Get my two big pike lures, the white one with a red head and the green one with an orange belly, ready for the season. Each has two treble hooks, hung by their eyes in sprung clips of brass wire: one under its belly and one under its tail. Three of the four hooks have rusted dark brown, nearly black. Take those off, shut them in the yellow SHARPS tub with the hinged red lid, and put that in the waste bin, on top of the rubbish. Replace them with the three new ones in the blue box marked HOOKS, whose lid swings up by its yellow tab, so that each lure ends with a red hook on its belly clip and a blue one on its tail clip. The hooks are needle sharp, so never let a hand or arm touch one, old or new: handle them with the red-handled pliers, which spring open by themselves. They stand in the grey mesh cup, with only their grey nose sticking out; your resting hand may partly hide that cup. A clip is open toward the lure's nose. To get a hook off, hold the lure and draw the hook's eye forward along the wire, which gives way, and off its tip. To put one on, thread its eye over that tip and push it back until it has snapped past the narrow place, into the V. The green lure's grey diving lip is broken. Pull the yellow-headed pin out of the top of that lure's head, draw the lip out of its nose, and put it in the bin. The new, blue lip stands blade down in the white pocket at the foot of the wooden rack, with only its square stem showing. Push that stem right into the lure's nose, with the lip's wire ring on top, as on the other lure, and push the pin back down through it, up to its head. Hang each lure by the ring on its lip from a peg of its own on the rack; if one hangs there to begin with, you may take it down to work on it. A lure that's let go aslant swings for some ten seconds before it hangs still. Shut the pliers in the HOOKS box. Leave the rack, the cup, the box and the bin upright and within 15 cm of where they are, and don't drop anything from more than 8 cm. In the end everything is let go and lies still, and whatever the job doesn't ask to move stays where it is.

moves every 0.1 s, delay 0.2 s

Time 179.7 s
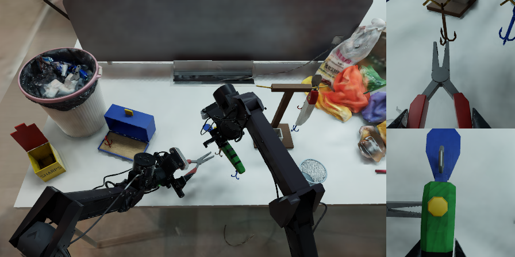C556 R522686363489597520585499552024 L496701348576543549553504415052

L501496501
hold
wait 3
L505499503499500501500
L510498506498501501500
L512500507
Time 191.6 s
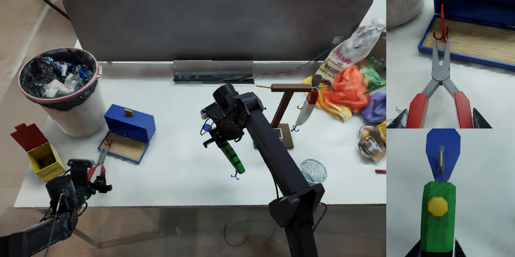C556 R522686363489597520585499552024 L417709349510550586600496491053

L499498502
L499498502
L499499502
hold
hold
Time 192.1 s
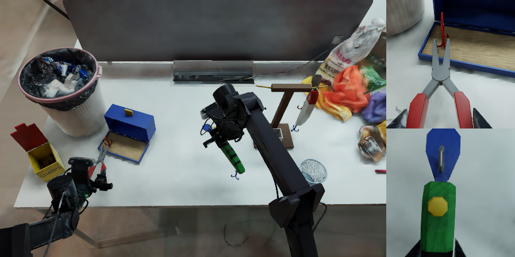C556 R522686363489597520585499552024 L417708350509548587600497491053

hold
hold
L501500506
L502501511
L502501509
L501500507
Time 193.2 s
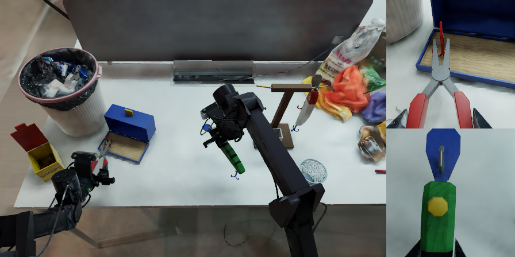C556 R522686363489597520585499552024 L418708355509548587600498491053

L501500508
L501501505
L501502502
hold
L500501499500500499490
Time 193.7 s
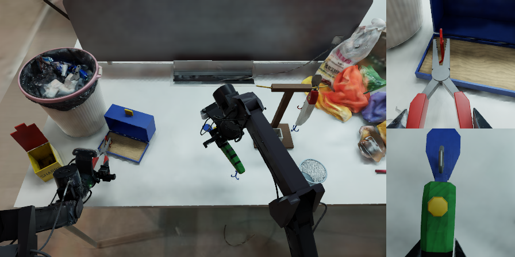C556 R522686363489597520585499552024 L418708358509548587600498491053

hold
L501500500500500499460
L502501499500500499460
L501501499500500499460
L500501499500500500460
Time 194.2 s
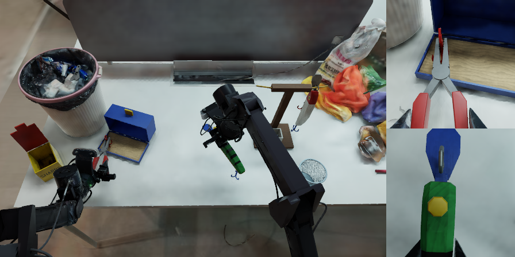C556 R522686363489597520585499552024 L418708358509548587600497491047

L500501500500500500460
hold
hold
hold
hold
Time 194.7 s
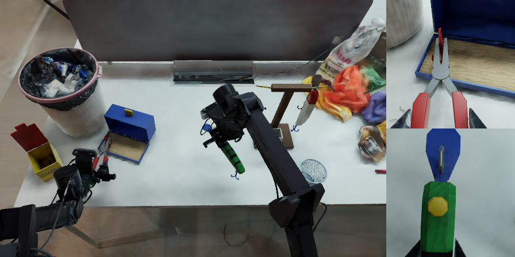C556 R522686363489597520585499552024 L418708358509547588600497491047

L500488497
L500477494
L502469485500502500490
L505469478499503500490
L528482484499513501490
L550495493498522501490
L568503500498529502490
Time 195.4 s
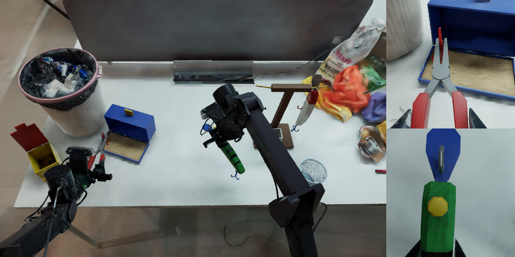C556 R522686363489597520585499552024 L421696352513546588599497487047

L573500505500531502490
L573499508502529502490
L572499508502528502490
L572498508502526502490
L572497509502526501490
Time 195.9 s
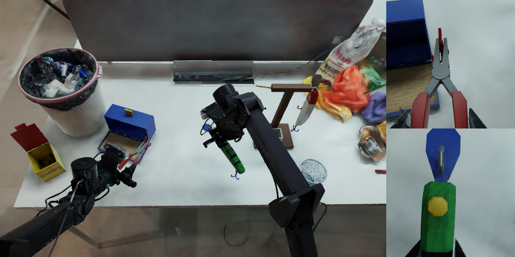C556 R522686363489597520585499552024 L454698353550549572582498443047

L570499508501524501490
L568500508500522501490
L558499509501517501490
L549498510501512501490
L536497512500506501490
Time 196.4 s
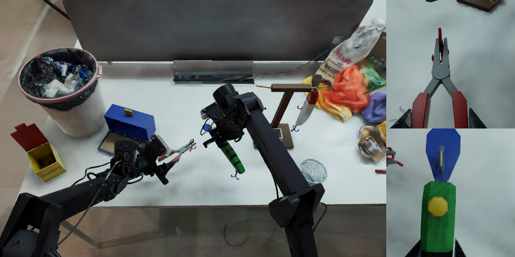C556 R522686363489597520585499552024 L487698356572548550557500418047

L530496514
L515497510
L505499504
hold
L499498502
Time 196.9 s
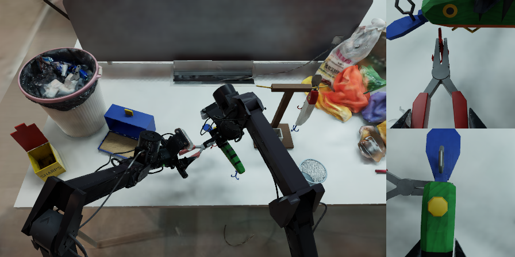C556 R522686363489597520585499552024 L499698360574549545552501414047

L499498502
L499498502
L499498502
hold
hold
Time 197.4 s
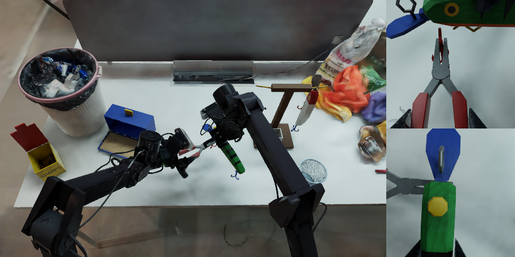C556 R522686363489597520585499552024 L499698361574549546552501415047

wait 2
L501498499
L502497497
L504496495
L505495494
L505496493
L504498492
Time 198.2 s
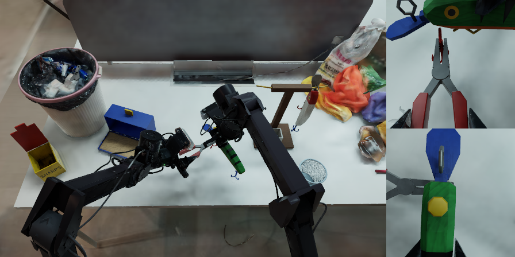C556 R522686363489597520585499552024 L500696360574549546553501415047

L505499491
L506499491
L506499491
L506498490
L507499489
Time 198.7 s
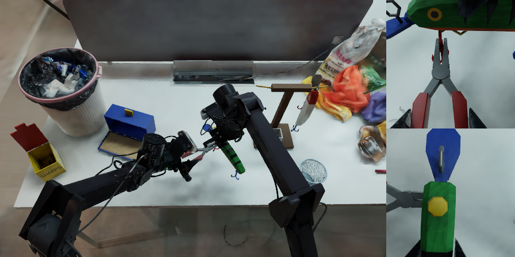C556 R522686363489597520585499552024 L501697357573550546553501415047

L508501488
L506501491
L506502490
L507503489
L508503487499503499490
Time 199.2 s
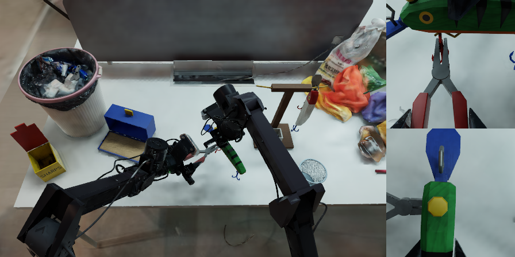C556 R523686362490597520585499552024 L503696355572549548555502416047

L506504490499503499490
L503505494
R501501497 L499503500
R501501498 L499504501
R501501498 L500503500
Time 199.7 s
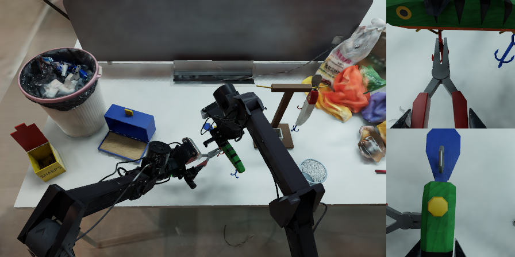C556 R522686363489597521585499552024 L504698352573549547553501415047

R500499498 L501502499
hold
hold
hold
hold
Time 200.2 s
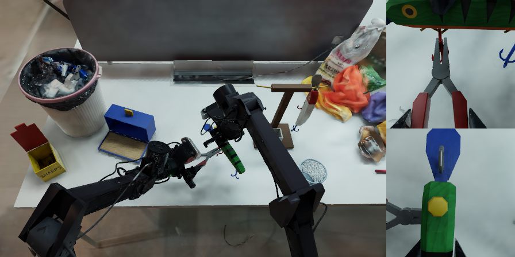C556 R522686363489597520585499552024 L504698352574549547553501415047

hold
hold
L500500500500501500514
L500499500
hold
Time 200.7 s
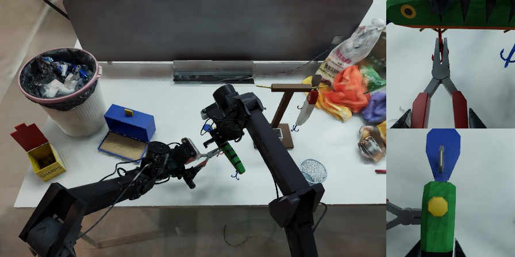C556 R522687363489597520585499552024 L504698352574549546553500415047

L500498500500500501490
L490498494500500501490
L480499488500499500493
L475500483500498500500
L474499486500496500500
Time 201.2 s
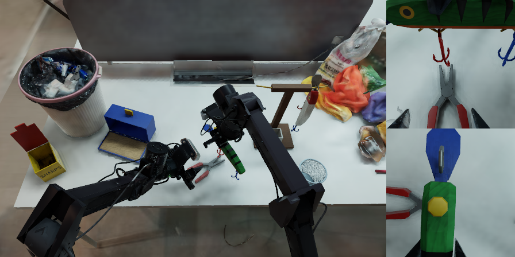C556 R522687363489597520585499552024 L501698350574549546552501415050

R504494510512504504490 L473499493500484500500
R508488519523508508490 L472500498500472500500
R508480532533511511490 L468501503500461499500
R507477539536512512490 L464500506501456498500
R509480538535512511490 L458499504501453498500
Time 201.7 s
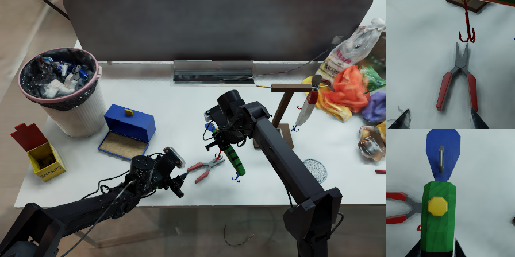C556 R524684365485591539589495546024 L488699346558549565574502433049

R509480536535512511490 L453498501501452499500
R509476535535513511490 L447498497500452499500
R509474535536513511490 L442501493499452499500
R511472534536513511490 L444502502500452499500
R512471533536512512490 L448502511500452500500
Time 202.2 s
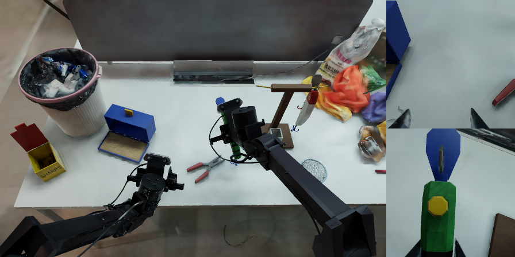C556 R529679377486559580596489525024 L469698347502548588600501497049

R513469531536512512490 L454506527500453500500
R513472530536513512490 L456509537499453501500
R516479523529511509490 L459510547500453502500
R520482517523508507490 L462510549499453503500
R525487510515505504490 L473506526499470503500
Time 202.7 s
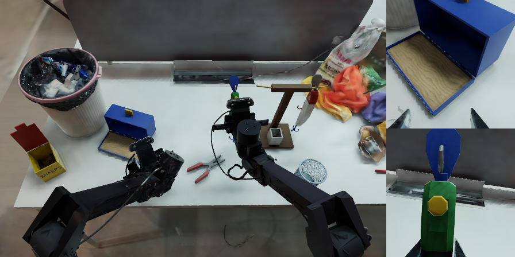C556 R535671389497513599600496503024 L453700365446548569578498563049

R527493505509503502490 L482501499499486505500
R517498502504501501490 L493495492500496505500
R505497501503499501490 L497494496500499504500
R499495500504499501490 L495496497499499505500
R498494500504499500490 L495496497499499505500
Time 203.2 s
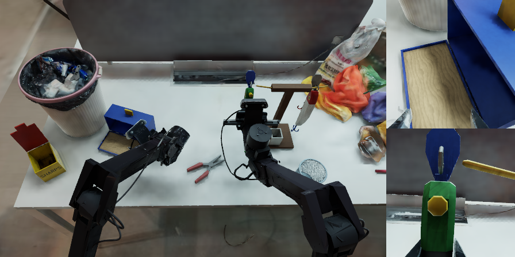C556 R545670392503503600600498497024 L447703372430549552558498581049

R499495500503500500490 L496496498500499504500
R500495501 L498498498
R500497501
R500498501
hold
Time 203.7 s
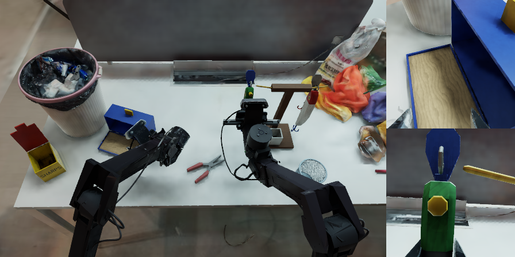C556 R544668392502501600600499498024 L446702371428546551558500582049

hold
hold
hold
hold
R503501501502500501490 L518501495500519500533
R507503502504500501490 L536503489500537500533
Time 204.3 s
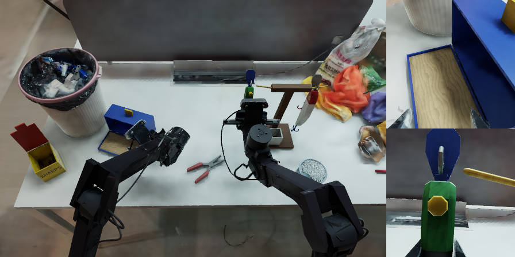C556 R544668392502500600600499498024 L446702371427546551558501582049

R508504502505499501490 L554499491502550498521
R510505501505500501490 L559495495504553496505
R506503500503500500490 L558495494503553498500
R502501499 L558495492503554498500
L558494490504554498500
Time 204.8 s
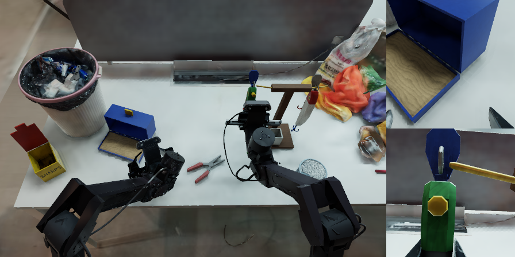C556 R547670393502494600600500498024 L463706362474548584596502529081

L559494487504555498500
R500502499 L560493485504555498500
R500502499 L558492483504554497500
L558493480504554497500
L557495478504555497500
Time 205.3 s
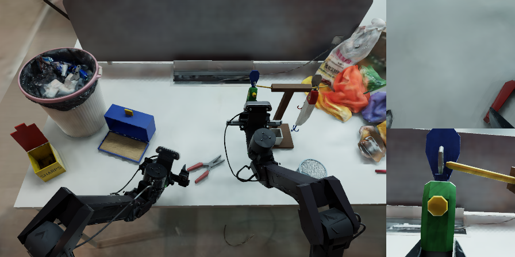C556 R547670393502493600600500498024 L487707355543549576587499451081

L538495484504537498500
L518495489503518498500
L506495496502506498500
L505494498502504498500
L505494498502504498500
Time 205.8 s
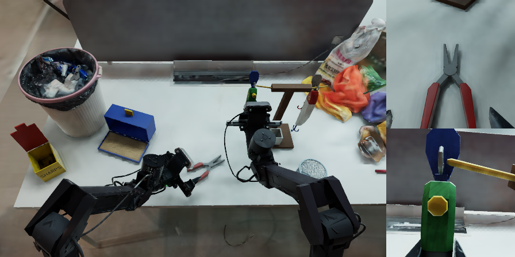C556 R547670393502494600600500498024 L499708350572547551558499419081

L505494498502504498500
L504495499501503498500
L502496500
L501497500
hold
